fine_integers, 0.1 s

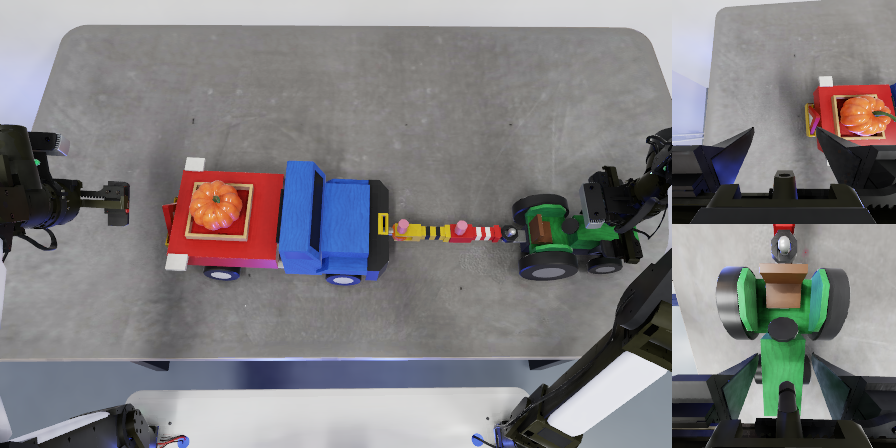R 326 -457 80, 1 12 -99, 100 -6 0, 72. L 331 345 207, 49 -3 -87, -7 -100 0, 88. Camera 9 -5 835, 41 -1 -91, -1 -100 1
32578,-45710,7960,-22271,-20887,-1411,7233,33102,34515,20679,30227,-1022,7957,8768

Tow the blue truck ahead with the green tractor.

32416,-45271,8199,-22104,-20729,-1587,7246,33101,34516,20684,30230,-1019,7953,8816
